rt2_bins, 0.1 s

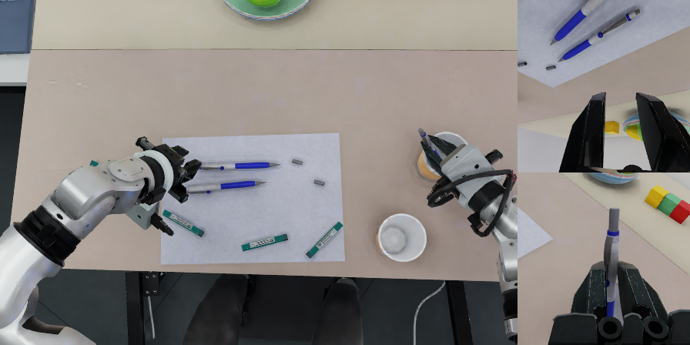R 346 -231 106, 74 55 -39, 66 -71 25, 9. L 317 118 108, 39 -36 -85, 60 80 -6, 23. Camera 164 -25 864, 18 5 -98, 3 -100 -5

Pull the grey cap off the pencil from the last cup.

0 128 128 128 128 128 128 255 128 128 128 117 130 136 181
